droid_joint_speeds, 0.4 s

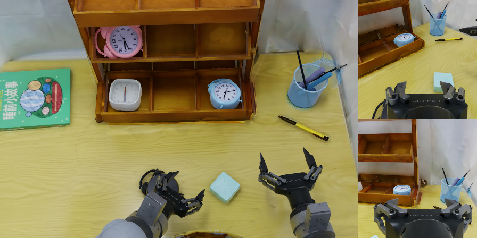R joints -105 73 32 127 14 -15 0, 424 -231 163, 95 12 -29, 12 -99 1, 102. L joints 76 -54 12 -128 -33 41 -24, 368 -12 104, 66 -47 -59, -59 -81 -1, 77. Camera -1 20 1167, 45 0 -89, -1 -100 0

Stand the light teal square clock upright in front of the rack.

[0.00, 0.00, 0.00, 0.00, 0.00, 0.00, 0.00, 0.00, -0.19, 0.03, 0.31, 0.09, -0.11, -0.03, -0.12, 0.25]
